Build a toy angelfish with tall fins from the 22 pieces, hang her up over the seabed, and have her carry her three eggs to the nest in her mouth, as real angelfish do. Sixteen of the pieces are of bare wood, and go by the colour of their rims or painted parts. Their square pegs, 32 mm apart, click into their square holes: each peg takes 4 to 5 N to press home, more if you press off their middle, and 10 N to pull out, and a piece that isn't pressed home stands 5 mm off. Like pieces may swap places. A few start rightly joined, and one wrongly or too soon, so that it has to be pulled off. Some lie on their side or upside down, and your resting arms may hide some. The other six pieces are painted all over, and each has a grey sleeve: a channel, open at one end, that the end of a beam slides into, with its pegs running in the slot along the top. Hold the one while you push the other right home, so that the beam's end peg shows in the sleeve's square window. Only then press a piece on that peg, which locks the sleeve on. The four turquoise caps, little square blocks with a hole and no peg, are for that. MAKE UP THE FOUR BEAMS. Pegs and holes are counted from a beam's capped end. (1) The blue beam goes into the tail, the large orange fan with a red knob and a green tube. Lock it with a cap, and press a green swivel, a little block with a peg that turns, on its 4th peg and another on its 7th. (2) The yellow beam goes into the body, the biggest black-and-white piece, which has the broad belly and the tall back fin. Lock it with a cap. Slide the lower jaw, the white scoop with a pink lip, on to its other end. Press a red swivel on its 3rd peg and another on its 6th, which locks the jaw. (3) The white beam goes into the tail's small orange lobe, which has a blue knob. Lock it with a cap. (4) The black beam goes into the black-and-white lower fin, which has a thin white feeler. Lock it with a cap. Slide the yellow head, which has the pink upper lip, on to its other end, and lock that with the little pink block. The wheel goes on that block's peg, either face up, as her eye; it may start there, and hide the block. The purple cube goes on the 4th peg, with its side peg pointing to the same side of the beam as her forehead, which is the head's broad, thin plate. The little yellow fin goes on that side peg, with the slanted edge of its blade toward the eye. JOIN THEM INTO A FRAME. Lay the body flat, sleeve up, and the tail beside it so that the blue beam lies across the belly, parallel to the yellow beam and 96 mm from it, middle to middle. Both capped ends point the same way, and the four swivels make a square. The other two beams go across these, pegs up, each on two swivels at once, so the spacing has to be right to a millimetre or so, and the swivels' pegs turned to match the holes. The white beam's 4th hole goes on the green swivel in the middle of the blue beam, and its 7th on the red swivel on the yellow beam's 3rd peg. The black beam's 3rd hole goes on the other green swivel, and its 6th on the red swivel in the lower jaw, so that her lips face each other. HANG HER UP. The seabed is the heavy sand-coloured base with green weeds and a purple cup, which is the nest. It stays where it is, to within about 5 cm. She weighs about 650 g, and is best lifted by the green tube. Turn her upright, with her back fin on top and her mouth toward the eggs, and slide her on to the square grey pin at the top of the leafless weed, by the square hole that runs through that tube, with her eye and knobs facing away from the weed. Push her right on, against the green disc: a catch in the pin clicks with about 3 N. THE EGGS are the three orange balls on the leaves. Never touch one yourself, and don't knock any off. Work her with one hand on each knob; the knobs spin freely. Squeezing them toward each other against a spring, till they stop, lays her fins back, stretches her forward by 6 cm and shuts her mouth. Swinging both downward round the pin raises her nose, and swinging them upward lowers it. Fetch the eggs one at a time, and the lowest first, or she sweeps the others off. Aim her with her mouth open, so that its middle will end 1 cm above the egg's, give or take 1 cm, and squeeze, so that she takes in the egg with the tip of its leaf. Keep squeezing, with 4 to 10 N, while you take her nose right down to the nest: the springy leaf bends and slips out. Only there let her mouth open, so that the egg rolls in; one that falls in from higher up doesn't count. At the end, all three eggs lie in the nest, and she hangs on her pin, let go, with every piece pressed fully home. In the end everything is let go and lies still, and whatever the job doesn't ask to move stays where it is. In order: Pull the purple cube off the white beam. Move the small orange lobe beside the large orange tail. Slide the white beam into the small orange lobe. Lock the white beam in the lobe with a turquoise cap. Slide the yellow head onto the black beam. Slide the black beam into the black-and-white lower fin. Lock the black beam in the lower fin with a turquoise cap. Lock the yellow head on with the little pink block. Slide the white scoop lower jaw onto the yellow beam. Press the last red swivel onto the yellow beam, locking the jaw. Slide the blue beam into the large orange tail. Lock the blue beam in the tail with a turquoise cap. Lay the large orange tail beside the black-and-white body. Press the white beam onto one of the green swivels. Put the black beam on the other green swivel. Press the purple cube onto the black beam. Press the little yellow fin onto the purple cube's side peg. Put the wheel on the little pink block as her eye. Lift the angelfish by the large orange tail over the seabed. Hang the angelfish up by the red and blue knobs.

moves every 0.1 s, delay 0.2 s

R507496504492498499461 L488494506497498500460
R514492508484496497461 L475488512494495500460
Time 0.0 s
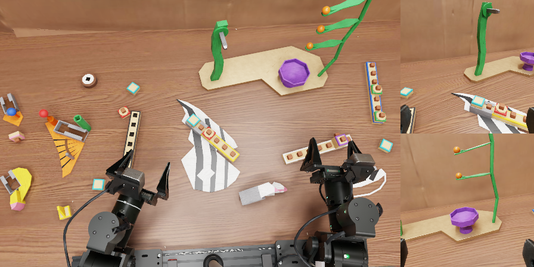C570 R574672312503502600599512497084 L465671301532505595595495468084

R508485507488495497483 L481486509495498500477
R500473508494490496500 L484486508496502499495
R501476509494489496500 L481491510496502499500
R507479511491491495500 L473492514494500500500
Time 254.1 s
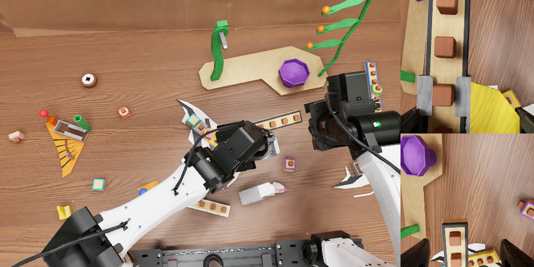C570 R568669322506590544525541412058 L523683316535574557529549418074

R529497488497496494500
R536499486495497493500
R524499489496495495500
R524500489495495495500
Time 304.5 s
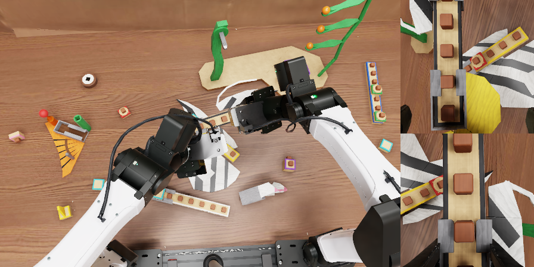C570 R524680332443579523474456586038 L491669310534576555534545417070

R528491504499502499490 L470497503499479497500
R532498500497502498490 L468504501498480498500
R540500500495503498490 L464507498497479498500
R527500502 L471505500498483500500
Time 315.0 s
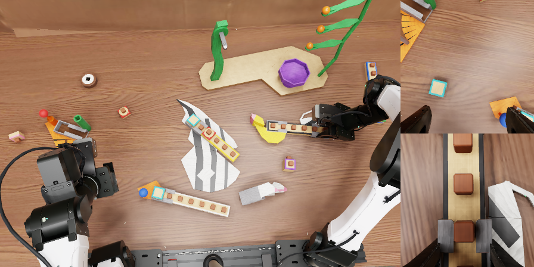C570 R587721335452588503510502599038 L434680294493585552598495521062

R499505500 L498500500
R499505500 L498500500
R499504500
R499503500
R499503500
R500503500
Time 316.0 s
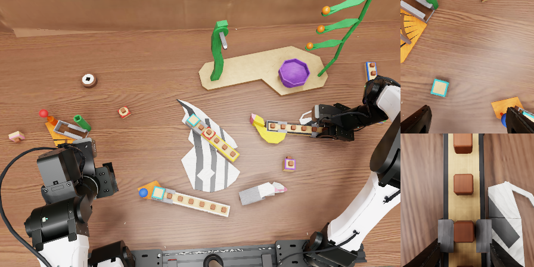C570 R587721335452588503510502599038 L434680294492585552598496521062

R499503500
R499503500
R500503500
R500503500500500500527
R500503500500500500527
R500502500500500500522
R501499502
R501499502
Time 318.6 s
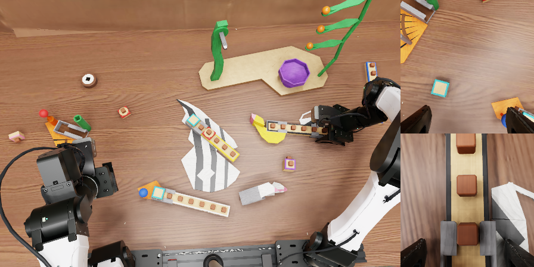C570 R588718334452588500511505599062 L434679294492585552598496521062

R535438504504511486500
R543457497501513486500
R542473492498512489500
R542483489497511489500
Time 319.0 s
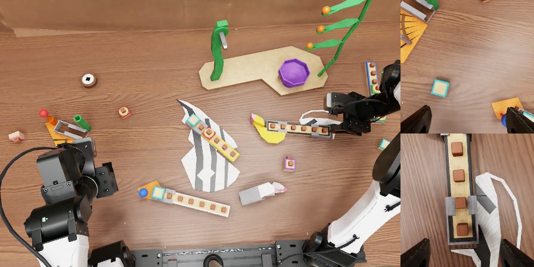C570 R596704335462592506519501598057 L434679294492585552598496521062

R543486491498510489500
R543489489498510489500
R544491488497510489500
R544494488496510490500
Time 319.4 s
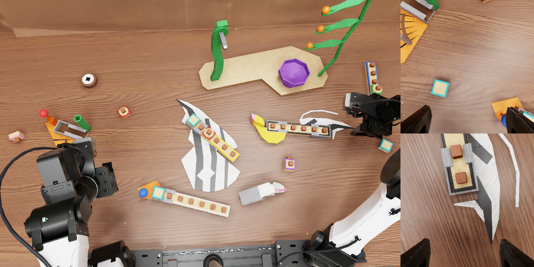C570 R610702331473596506530503595057 L434679294492585552598496521062

R543495489496510490500
R543500487495510491500
R543503485494510491500
R540502487495509491500
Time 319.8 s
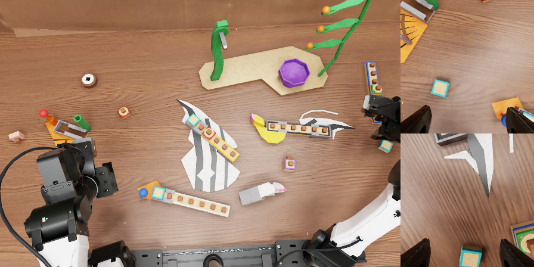C570 R625701327485599504540502592057 L434679294492585552598496521062

R534506490495509491500
R528508494496508492500
R523509497497507492500
R516510499499506494500
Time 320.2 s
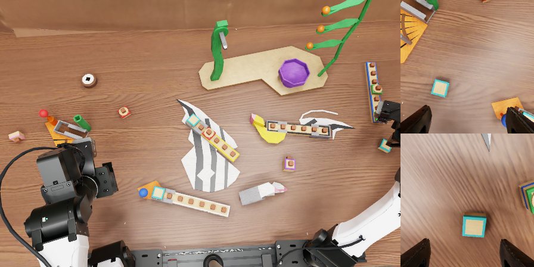C570 R634704324492600500547504588057 L434679294492585552598496521062

R510510499499504496500
R503512496498503499500
R498512493497503502500
R497513494497502502500
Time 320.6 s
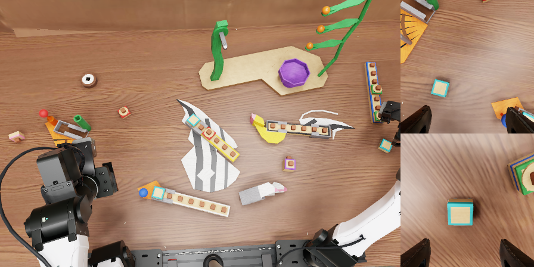C570 R639706325499600501550499587057 L434679294492585552598496521062

R498513495498502502500
R498514495498502502500
R497515494498502502500
R497514494498502502500
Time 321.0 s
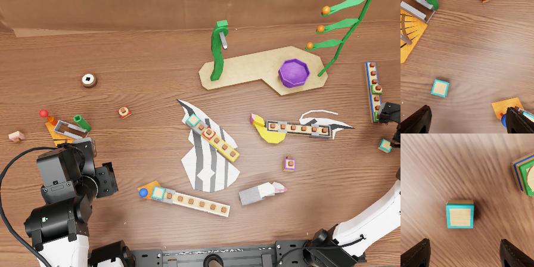C570 R639708325499600501550500587057 L434679294492585552598496521062

R497510494498502502500
R497507495498502502500
R497506495498501502500
R498506495
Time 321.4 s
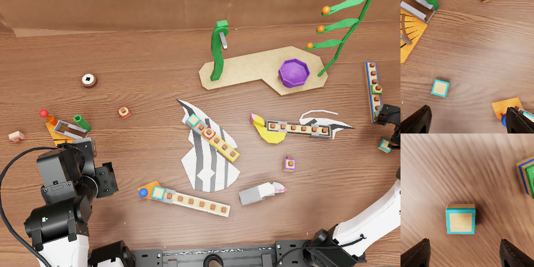C570 R638711325499600500550500586057 L434679294492585552598496521062

R498506495
R498506495
R498505495
R498505495
R498505496
R497504496
R498504496
R498504496
R497504496
R498504496
R498504496
R498504496
R498504496
R498504496
R498503497
R498502498
hold
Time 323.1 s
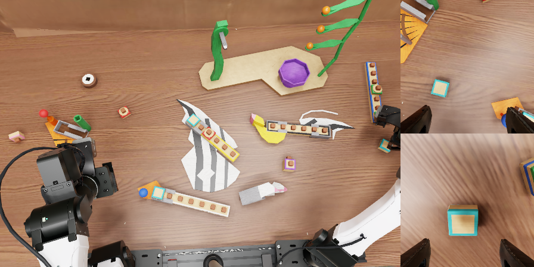C570 R638712324498600499551502586057 L434679294492585552598496521062

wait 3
R499508499
R500514499
R500517499500501501500
R501515499
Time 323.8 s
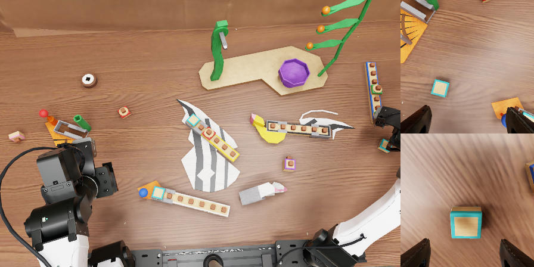C570 R638714323498600499551502586057 L434679294492585552598496521062

R502509500
R501507501
R501507502
R500508502
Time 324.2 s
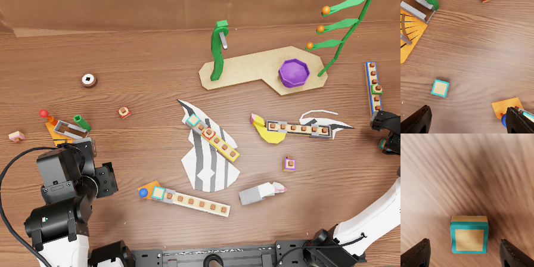C570 R638718323497600498552503586057 L434679294492585552598496521062

R500507502
R500506502
R501506502
R500504502
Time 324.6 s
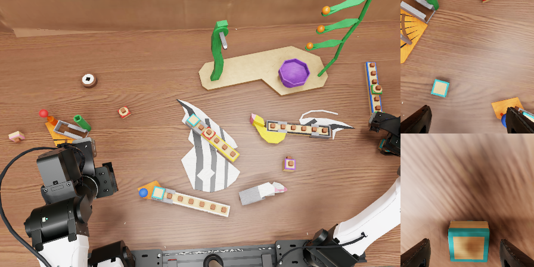C570 R638720323497600498552503586057 L434679294492585552598496521062

R500503501
R500501502501500500460
R501501502502500500460
R501501502502500500465
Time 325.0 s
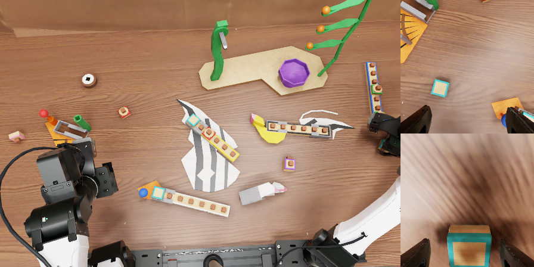C570 R638721322497600498552503586035 L434679294492585552598496521062

R500500502501500500471
R500500502501500500471
R500500502501500500471
R500500502
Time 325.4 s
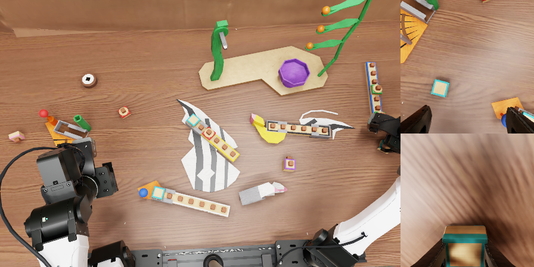C570 R638722323497600498552503585030 L434679294492585552598496521062

R501500502
R500500502
R500500502
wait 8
R504476505503499499490
R507453508504498497490
R504434511505494497490
R502420515507490494490
R487421518508486493490
R474427519508484494490
R462447520506483495490
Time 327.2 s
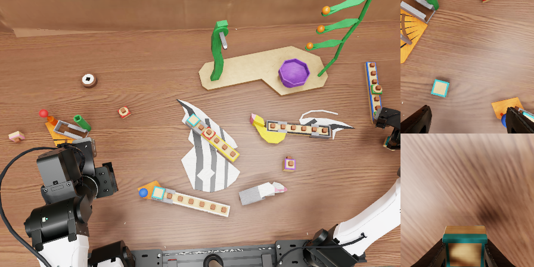C570 R637707322495600497548505587030 L434679294492585552598496521062

R458463520505485496490
R459474515504487497490
R456483509502489498490
R455486508502489499490
